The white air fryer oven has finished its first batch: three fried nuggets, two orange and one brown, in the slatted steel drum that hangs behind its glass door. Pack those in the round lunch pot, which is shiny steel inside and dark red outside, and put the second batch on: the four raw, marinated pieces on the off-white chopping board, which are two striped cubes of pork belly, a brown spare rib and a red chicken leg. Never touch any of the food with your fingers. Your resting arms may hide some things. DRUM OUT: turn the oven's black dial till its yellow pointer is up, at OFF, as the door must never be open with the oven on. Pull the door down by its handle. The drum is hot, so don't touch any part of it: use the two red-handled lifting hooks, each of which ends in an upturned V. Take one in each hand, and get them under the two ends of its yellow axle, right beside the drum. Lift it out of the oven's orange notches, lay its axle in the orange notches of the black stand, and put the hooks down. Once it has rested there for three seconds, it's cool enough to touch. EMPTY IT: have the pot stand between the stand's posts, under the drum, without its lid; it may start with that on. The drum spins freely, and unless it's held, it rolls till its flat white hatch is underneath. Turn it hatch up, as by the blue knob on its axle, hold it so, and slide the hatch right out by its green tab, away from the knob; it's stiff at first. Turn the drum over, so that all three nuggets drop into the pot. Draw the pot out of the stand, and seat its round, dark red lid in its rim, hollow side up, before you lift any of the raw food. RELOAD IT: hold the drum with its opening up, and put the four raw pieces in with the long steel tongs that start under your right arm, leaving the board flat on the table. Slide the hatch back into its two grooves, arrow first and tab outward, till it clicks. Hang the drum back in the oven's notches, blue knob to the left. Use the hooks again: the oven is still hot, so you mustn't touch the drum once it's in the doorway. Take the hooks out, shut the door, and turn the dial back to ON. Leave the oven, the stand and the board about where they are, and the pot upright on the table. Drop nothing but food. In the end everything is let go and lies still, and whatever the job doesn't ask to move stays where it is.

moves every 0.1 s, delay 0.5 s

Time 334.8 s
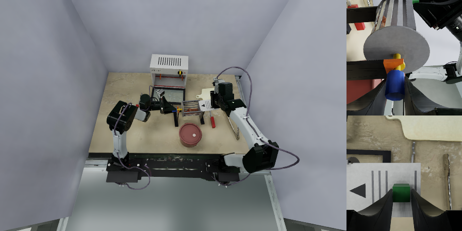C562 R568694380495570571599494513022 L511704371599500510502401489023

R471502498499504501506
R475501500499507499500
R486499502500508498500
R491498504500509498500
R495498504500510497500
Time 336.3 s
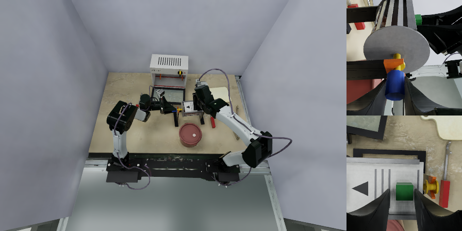C562 R543695377493570571599497513031 L511704371599501510502401489023

R497500503499503501500
R497500503
R497500503
R497500503
R497500503
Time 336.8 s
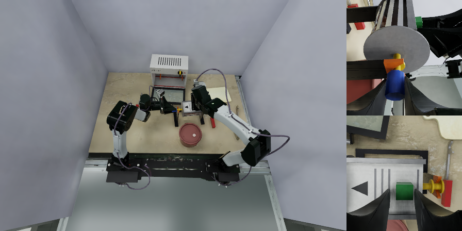C562 R541695376494570571599495512031 L511704371599501510502401489023

R497500503
R497500503
R497500502
R497499502
R497499502
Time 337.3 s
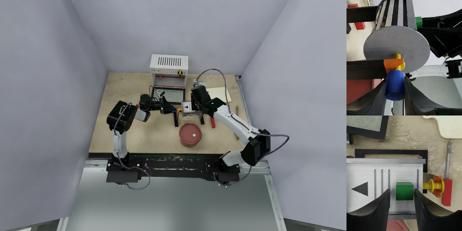C562 R541695376495570571599495511031 L511704371599501510502401489023

R497499502
R497499502
R497499502
R497499502
R502495498501499503507
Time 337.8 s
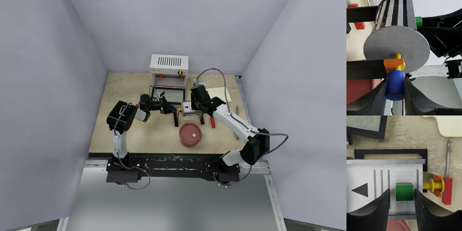C562 R541695377497571570599496509031 L511704371599501510502401489023

R507490494502499505507
R508478487502499504506
R511466480502500503500
R511469480
R521476474503501499500 L500500500500500500524
R533487467504502498500 L500500500500500500524
R541498467503503495500 L500500500500500500523
R547512467504504494500 L490500499
R550523471504505493500 L479501498
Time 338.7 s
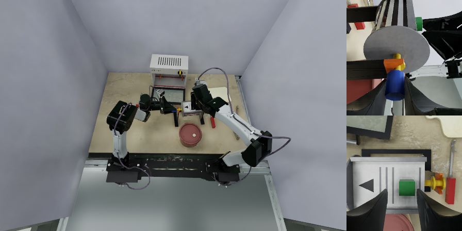C562 R540690375491569571599501511038 L511704371599501510502401489023

R553531474504506491500 L472501496
R551532482506506492500 L465502496503498503500
R547533491508505493500 L465500494506498506500
R543537495508505493500 L468497494508498507500
R539541500507503493505 L470500496509497510500
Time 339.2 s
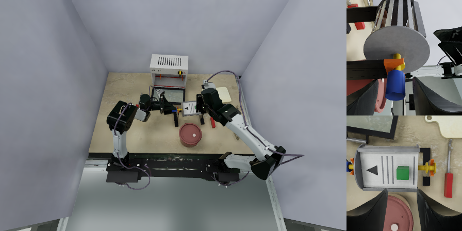C562 R545683365486563577599507513038 L510704371599501510502401489046

R533541503507502494505 L473508497507496513500
R530540506506501494500 L476514496505496514500
R528541506506500494500 L476517496505495515500
R528540506507500495500 L476518499506494515500
R527539506507500495500 L476517501506493515500
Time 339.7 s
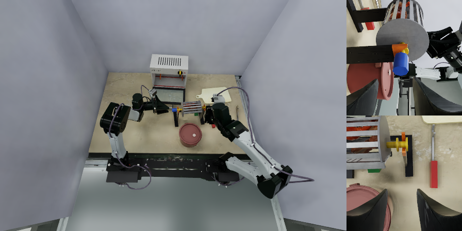C562 R559695358491558581600505508038 L498704373599505516507401485046

R527539506507500496505 L475515502507492515500
R526538507508499496505 L475513503507492516500
R526538506508499496500 L475511503508492515500
R520535515507499495500 L472512504509491517500
R513531526506498495500 L469513506510490519500
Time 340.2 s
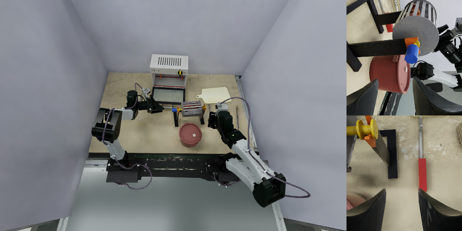C562 R569711359494554584600503506042 L490707374596518523524406476046

R508519524505498495500 L475511504508492515500
R508507515507499496500 L473512503508492516500
R509492506509501496500 L471514503509491518500
R510490503508501496500 L466516504510489520500
R511500497503502495500 L463516504511488522500
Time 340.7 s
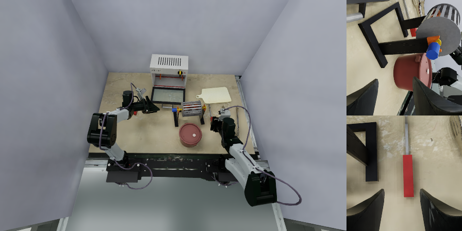C562 R576725362495550587600503504047 L481711375588531535542415470046

R511506493500502495500 L461517505512488522500
R511508492499502495500 L461518506512487522500
R512509492499502495500 L460518506512487522500
R512509492499502495500 L460516508512487523500
R512509492498502495500 L459512511514487523500
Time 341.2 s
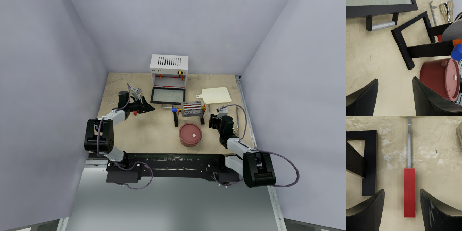C562 R575728368492546588600503508047 L471714378576543549562430465046

R512510491498503495500 L459509513516487523500
R512511490498503495500 L458508513517487523500
R512511490498503495500 L458507513517486523500
R513511490498503495500 L459505514517487522500
R513511490497503495500 L461501515517488521500
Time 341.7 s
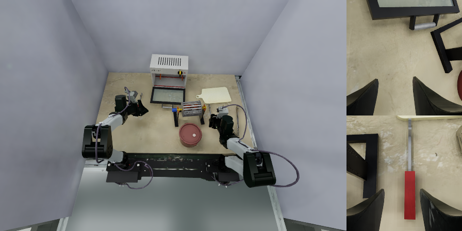C562 R575727369491544589600503508047 L459721380556553564582453467046

R512511490497503495500 L467498514516489517500
R512511490497503495500 L476497517513492512500
R512511490497503495500 L485499517510494508500
R513511491497503495500 L490501517507496505500
R513511490497503495500 L493503515505497504500
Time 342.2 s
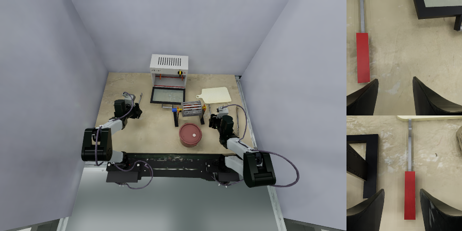C562 R575727369491544589600503508047 L446727382533555577594481473046

R512511491498503495500 L495501514505497503500
R512511490497503495500 L497499515505498503500
R512511490498503495500 L497498516506498502500
R513511490497503495500 L498496516506498502500
R513511490497503495500 L499493515506499501500
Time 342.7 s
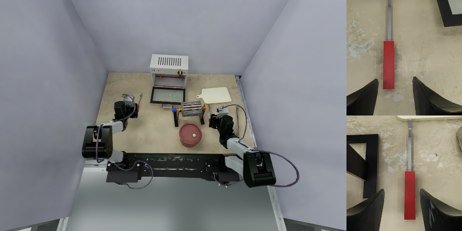C562 R575727369491544589600503508047 L440729386521550584597496478046

R512511490497503495500 L500490513506499501500
R512511490497503495500 L501489512506499500500
R512511490497503495500 L501489512506499500500
R513511490497503495500 L501490511505499500500
R513511490497503495500 L500491510505499500500
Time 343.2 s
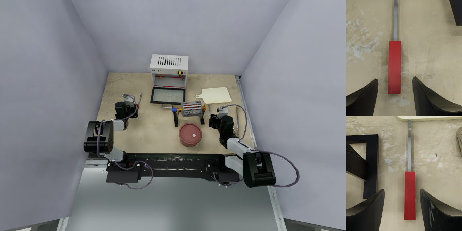C562 R575727369491544589600503508047 L438732388518551584598499480046

R512511490497503495500 L500492510504499500500
R512511490497503495500 L501492510504500500500
R512511490497503495500 L501492509504500500500
R513511490497503495500 L501492509504500499500
R512511490497503495500 L501492509504499499500
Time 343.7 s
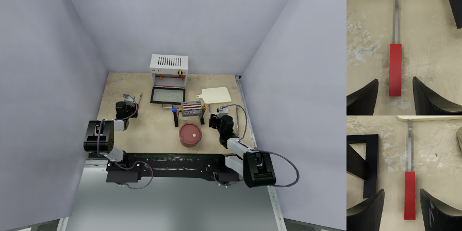C562 R575727369491544589600503508047 L438732389517550585598500480046

R512511490497503495500 L501492509504499499500
R512511490497503495500 L500492510504499499500
R513511491497503495500 L501492509504499499500
R513511490497503495500 L501492509504500499500
R512510491497503495500 L501492509504499499500
R510510491498503496500 L501492509504499499500
R510510491497503496500 L500492510504499499500
R510510491497503496500 L501492509504500499500
R510509493498503496500 L501492509504500499500
R510509493498503496500 L501492510504499499500
R510509492497503496500 L500492509504499500500
R510509493498503496500 L500492510504499500500
